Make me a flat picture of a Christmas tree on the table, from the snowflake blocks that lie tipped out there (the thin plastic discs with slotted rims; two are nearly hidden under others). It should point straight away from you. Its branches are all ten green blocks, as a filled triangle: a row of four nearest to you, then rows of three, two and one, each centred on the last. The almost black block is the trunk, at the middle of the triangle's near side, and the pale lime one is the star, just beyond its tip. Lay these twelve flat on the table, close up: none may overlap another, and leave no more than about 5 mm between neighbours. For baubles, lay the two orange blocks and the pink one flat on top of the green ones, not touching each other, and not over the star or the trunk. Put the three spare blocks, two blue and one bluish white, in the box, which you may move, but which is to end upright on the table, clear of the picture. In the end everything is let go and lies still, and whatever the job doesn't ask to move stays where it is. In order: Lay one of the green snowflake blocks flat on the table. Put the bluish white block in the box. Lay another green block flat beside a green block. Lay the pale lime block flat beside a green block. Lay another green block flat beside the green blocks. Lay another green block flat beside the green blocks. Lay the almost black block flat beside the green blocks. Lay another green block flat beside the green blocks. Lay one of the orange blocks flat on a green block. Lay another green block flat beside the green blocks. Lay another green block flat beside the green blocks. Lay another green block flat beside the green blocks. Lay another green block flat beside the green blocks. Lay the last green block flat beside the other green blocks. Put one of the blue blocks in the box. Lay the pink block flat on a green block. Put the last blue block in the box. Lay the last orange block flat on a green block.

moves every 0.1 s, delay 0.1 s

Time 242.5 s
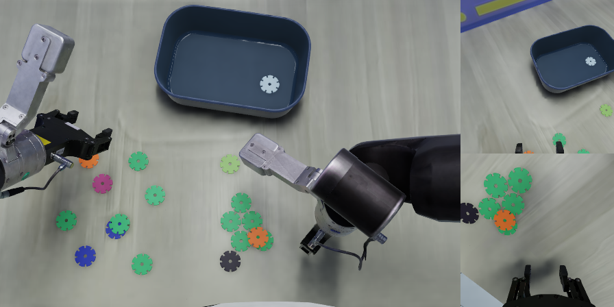C573 R543706283500600500566500575042e610601272 L454686315527584548587500451047e390643224

R534493503500506500500 L496504486493508506500
R536492503500506500500 L499505485492509506500e486464519
R534492503500506500500 L497504487492509507500e488463519
R533492503501506500500 L495502489494509507500
R534492503501506500500 L497503487494509507500
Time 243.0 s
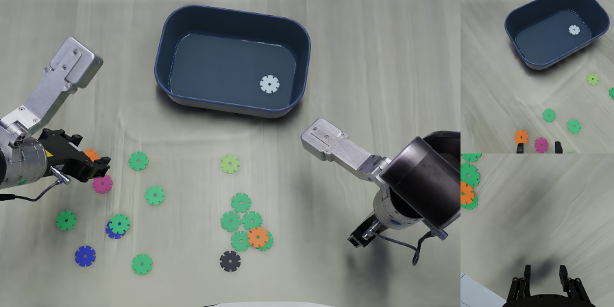C573 R560703284501600500573500569042e623600257 L454689307525592530578499437047e384626233

R533493503500506501500 L497503488494508507500
R529493503500504501500 L498503486493510508500
R527494503 L498504483492511510500
R516496503 L498500491496507507500
R505497502 L498499494497507507500
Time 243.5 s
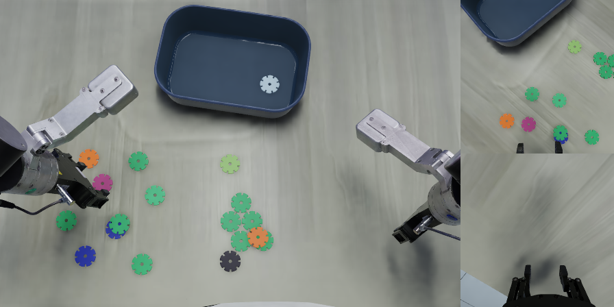C573 R574701285500600499576501565042e631602244 L454692298516598514567500425047e384612243

R500498502 L499503487495509507500e509473522
R500498501 L500502490496509507500
R500498501 L499500497498505505500
R500498501 L500501495498504504500
L499502494498504504500
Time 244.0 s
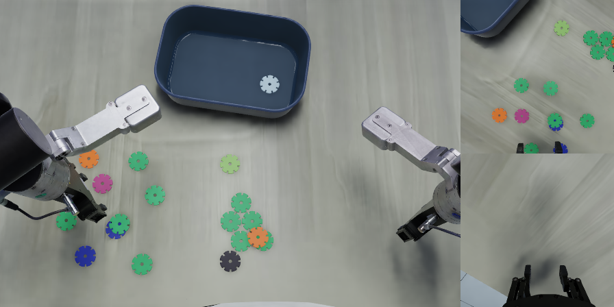C573 R574700285500600500576500565042e631602243 L454694293508600505557500418047e387603251

L500502493498504504500
L501501493497504504500
L500501493498504504500e509485512
L499501494498504504500
L500501496499504503500
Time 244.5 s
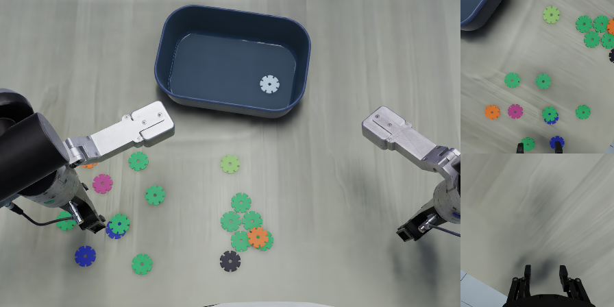C573 R574700285500600500576500565042e631602242 L453695289501600501552500414047e390598255

L501501498
Le503492503
Le502492502
hold
hold
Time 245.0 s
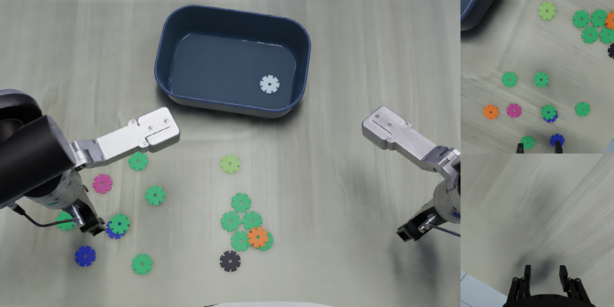C573 R574700285500600500576500565042e631602242 L454695289500600501550501413047e392595257

hold
hold
hold
hold
hold
hold
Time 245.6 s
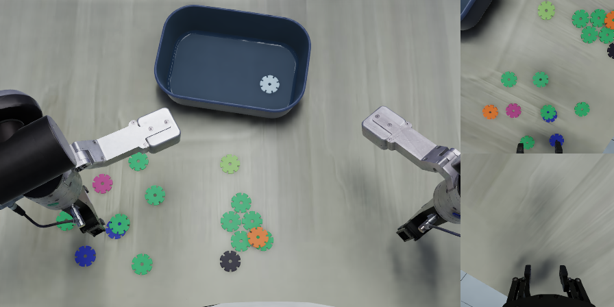C573 R574700285500600500576500565042e631602242 L454695289500600500550501413047e391596257

L491509499
L482518498
L477523496
L479522498e496500494
L482518498e497499496
L485513500
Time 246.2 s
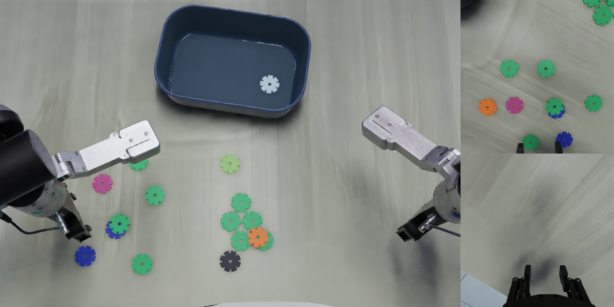C573 R574700285500600500576500565042e631602242 L445705288500600500549500413047e389597254

L489509500
L491508500
L492508500
L492508499
L492507499e496508494
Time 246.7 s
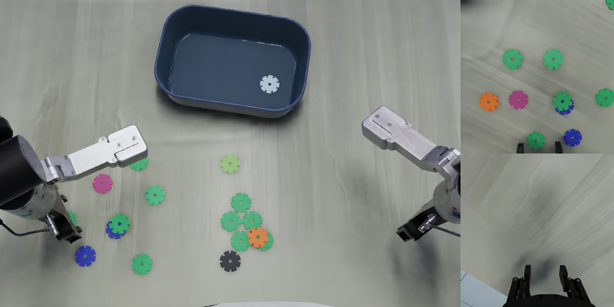C573 R574700285500600500576500565042e631602242 L442708288500600501549501413047e388598252

L493506500e495509494
L493506499
L493506499
L495504500
L497502500
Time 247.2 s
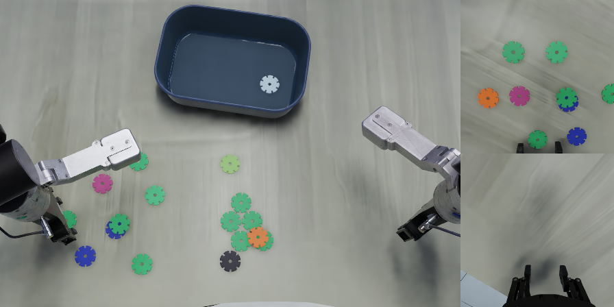C573 R574700285500600500576500565042e631602242 L439711287500600500550500413047e387600251

L498501500
L498501500
L498501500
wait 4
L499505501
L499509501
L500510500
L501507499
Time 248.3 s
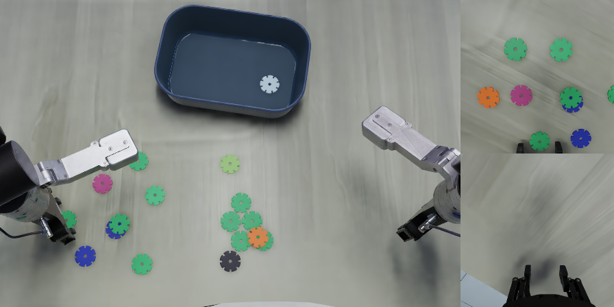C573 R574700285500600500576500565042e631602242 L438714288500600501550501414047e387601251

L501505499
L501505499e499508499
L501505499e499508499
L501505499
L501504500
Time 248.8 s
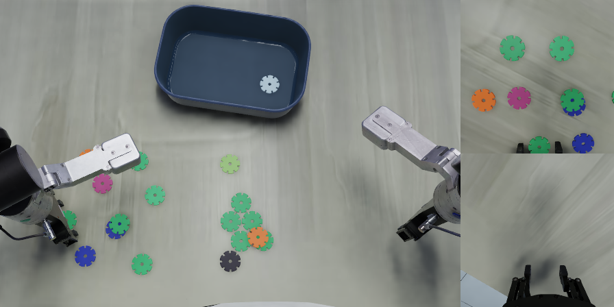C573 R574700285500600500576500565042e631602242 L438716287500600500550500414047e387603252

L501503501
L501502500
L501502500
L501502500
L501501500
L501501500
L501502500
L501502500
L501501500
L501501500
L501502500
L501502500
L501501500
L501501500
L501503500
L501504500
L501504500
L501504500
L501504500
L501504500
L501504500
L501504500
L501504500
L501504500
L501504500
L501504500
L501504500
L501504500
L501504500
L501503500
L501502500
L501502500500500499478
L501502500500500499478
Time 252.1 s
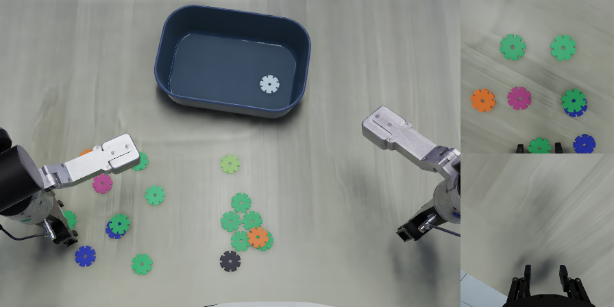C573 R574700285500600500576500565042e631602242 L439717287500600500550500414040e388603252

L500502501500500500485
L499502500500500501493
L499501500500500500493
L499501500500500500493
L505491501
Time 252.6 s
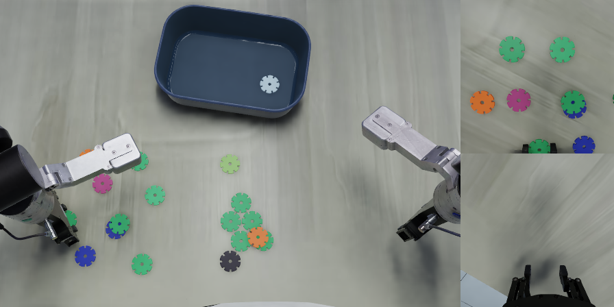C573 R574700285500600500576500565042e631602242 L439717287500600500550500413032e388603252

L510480502
L511482503
L505492504
L502498501
L502498500
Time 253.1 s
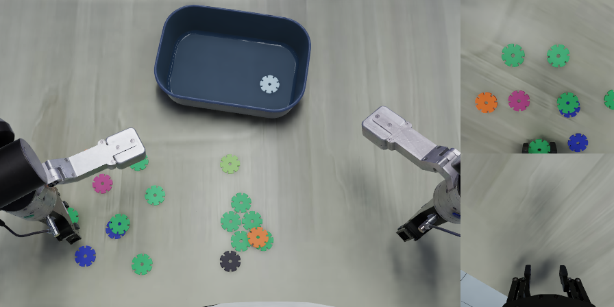C573 R574700285500600500576500565042e631602242 L441712288500600500550500414032e388602252

L502498501
L502498501
L502498500
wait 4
L514497503
L527494506
L534497507
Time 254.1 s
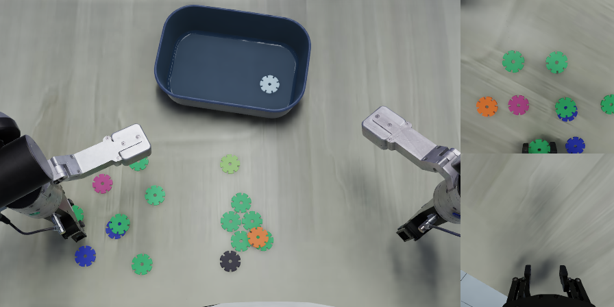C573 R574700285500600500576500565042e631602242 L447710289500600500551500414032e391602256

L535501507
L535502507e528496533
L535502507e531491533
L533501511
L533501509
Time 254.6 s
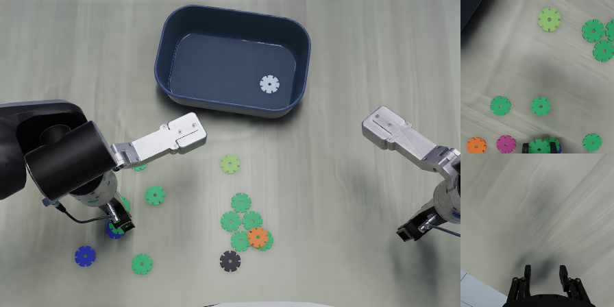C573 R574700285500600500576500565042e631602242 L464710293500600500551500414032e403602270

L535501508
L536502508e537493524
L536502508e539490522
L533500510
L534501510
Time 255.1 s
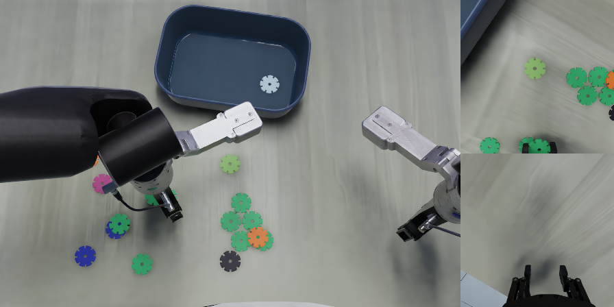C573 R574700285500600500576500565042e631602242 L482710297500600500551500414032e420601281

L535501509
L534502507e536498512
L530503506e534496509
L524503507
L519503506
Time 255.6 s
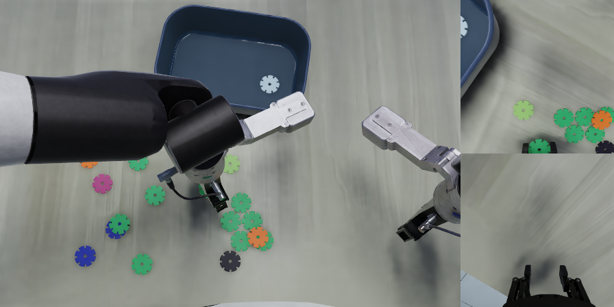C573 R574700285500600500576500565042e631602242 L498711301500600500550500414032e435600286

L515502503
L510505501e515499502
L507508501e514499502
L504508503
L504507503
